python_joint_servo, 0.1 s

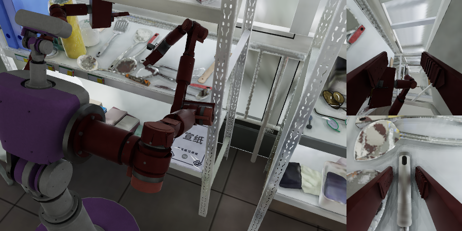R joints -12 91 80 -66 50 106 -62, 700 -31 18, -1 64 -77, 100 0 -1, 36. L joints 7 90 -59 -97 -28 64 -96, 746 82 240, 75 -63 -17, 6 -18 98, 52. Base. Head 0 46. Camera -344 -619 867, 64 28 -71, 40 -92 0
right.servo_j([-0.215, 1.593, 1.400, -1.147, 0.866, 1.857, -1.085])
right.gripper.move(0.036)
left.servo_j([0.128, 1.578, -1.034, -1.686, -0.486, 1.120, -1.669])
left.gripper.move(0.052)
base.move(0.000, 0.000, 0.000)
head.move(0.000, 0.797)

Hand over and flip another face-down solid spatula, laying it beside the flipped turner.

head.move(0.000, 0.796)
